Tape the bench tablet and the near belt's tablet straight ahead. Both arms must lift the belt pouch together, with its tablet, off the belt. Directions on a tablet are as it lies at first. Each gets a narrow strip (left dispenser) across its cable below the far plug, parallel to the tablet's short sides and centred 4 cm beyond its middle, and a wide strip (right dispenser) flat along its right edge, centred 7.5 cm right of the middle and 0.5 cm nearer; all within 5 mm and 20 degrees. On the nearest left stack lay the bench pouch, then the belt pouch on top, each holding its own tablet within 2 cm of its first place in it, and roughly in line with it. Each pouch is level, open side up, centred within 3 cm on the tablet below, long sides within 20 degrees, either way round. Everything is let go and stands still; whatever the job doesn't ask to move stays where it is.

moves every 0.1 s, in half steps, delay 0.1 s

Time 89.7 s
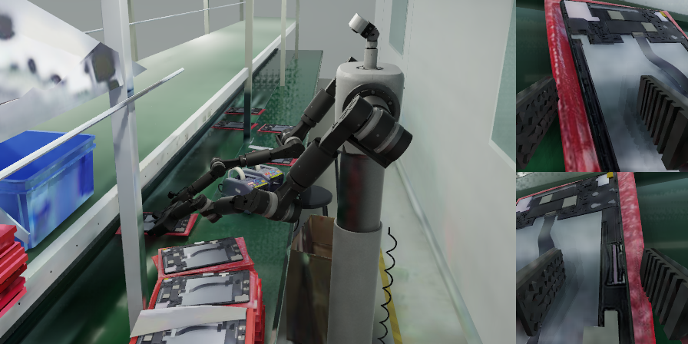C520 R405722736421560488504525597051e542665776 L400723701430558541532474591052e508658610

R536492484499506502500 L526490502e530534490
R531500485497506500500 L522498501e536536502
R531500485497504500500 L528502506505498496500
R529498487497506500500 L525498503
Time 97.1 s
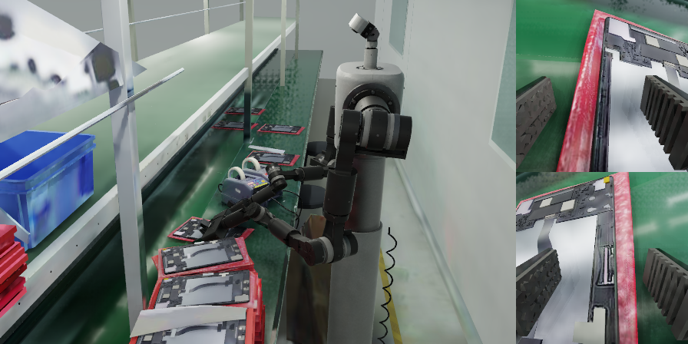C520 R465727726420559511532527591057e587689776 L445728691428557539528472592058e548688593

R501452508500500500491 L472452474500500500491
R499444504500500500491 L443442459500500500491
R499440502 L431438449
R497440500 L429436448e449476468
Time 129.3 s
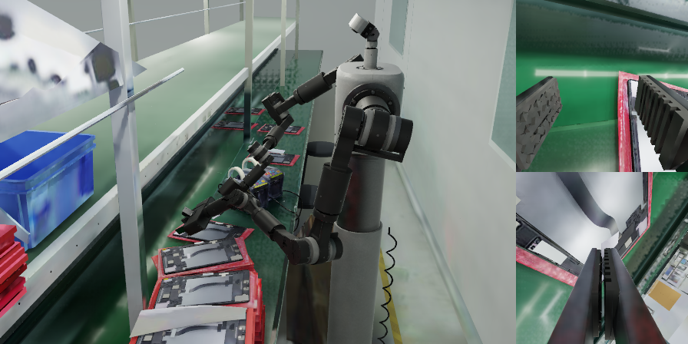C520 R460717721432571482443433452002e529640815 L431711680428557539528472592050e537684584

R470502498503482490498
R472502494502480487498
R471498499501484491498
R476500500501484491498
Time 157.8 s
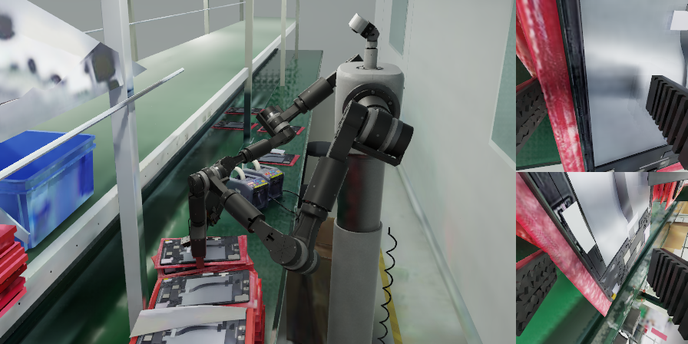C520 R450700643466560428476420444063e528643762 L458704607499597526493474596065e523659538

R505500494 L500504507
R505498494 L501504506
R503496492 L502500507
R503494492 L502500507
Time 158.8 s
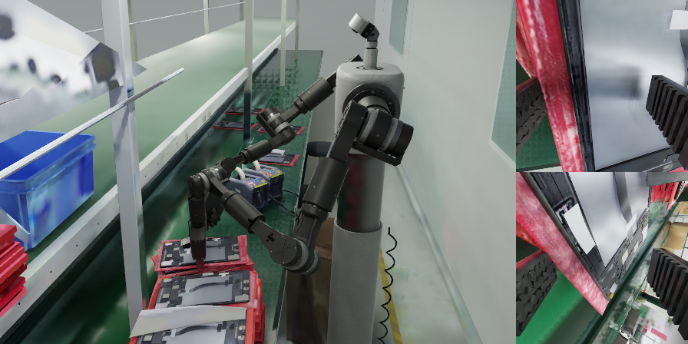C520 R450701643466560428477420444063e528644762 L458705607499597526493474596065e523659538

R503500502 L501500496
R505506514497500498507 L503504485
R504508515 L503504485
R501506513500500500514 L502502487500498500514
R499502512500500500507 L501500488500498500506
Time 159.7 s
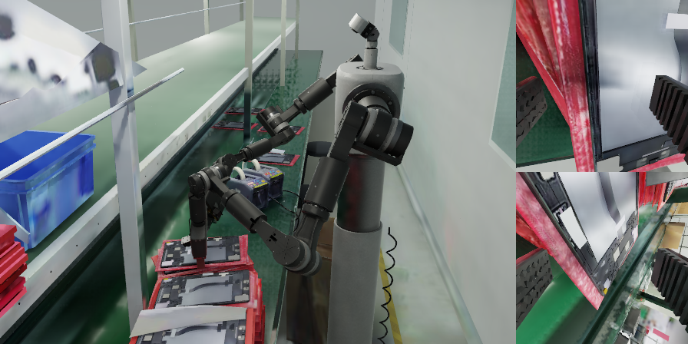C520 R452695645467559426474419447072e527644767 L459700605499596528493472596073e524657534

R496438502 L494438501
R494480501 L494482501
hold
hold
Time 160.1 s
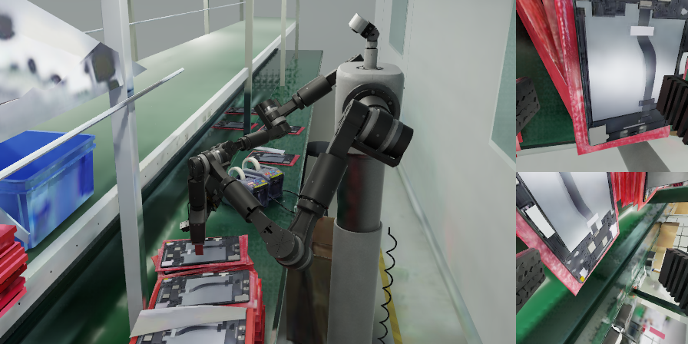C520 R451684645467558426476418447079e524639771 L458689605498596528494472596080e520653534

hold
hold
hold
hold
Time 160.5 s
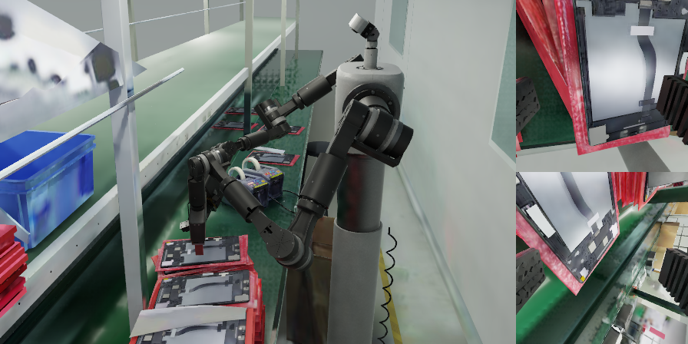C520 R451685645467558426476419447079e524639771 L458689605498596528494472596080e520653534

hold
hold
hold
hold
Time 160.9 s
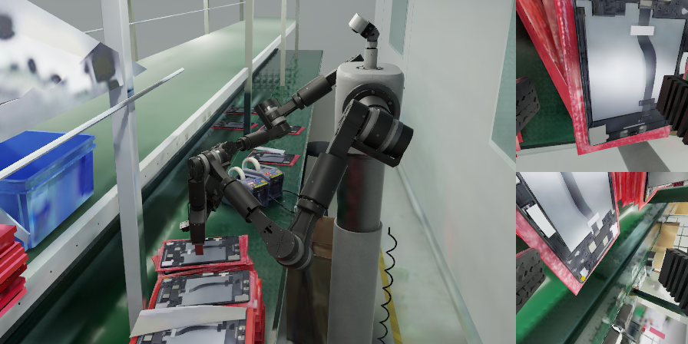C520 R451685645467558426476419447079e524639771 L458689605498596528494472596080e520653534

hold
hold
hold
hold
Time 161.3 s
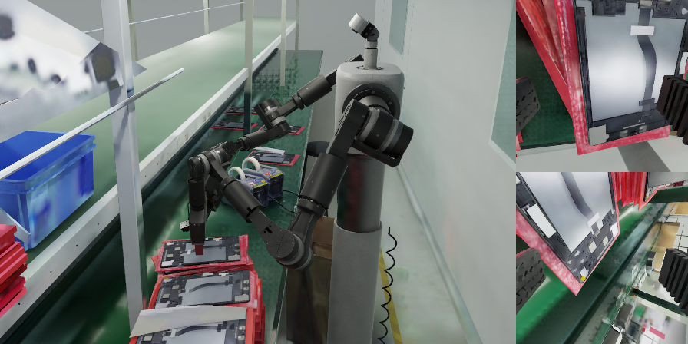C520 R451685645467558426476419447079e524639771 L458689605498596528494472596080e520653534

done
